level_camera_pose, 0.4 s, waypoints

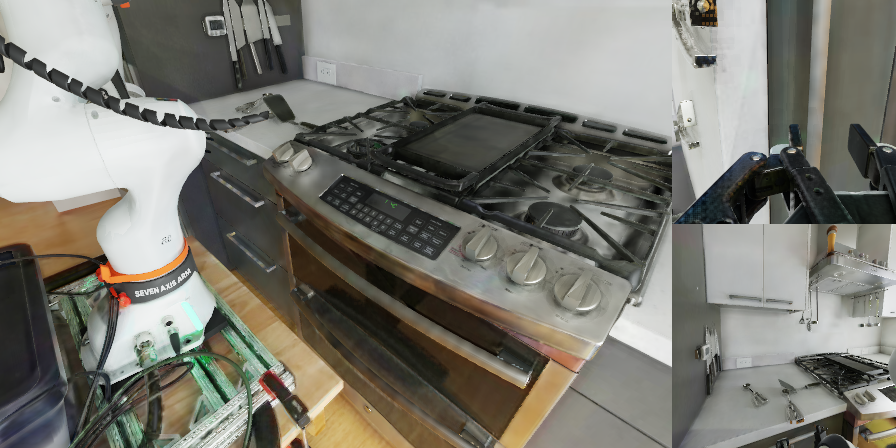R -449 432 1070, 64 47 61, -34 88 -33, 40. Camera 371, -1 59 81, 100 2 0
R388608517564547561466588467040

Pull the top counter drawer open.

R394612523564547561467588467034
